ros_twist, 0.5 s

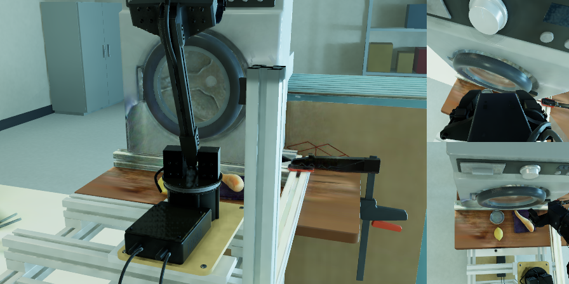R 232 71 379, 59 23 -77, 35 -94 -1, 50. Camera -623 -256 392, 90 32 -29, 33 -94 0

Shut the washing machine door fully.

finished: true
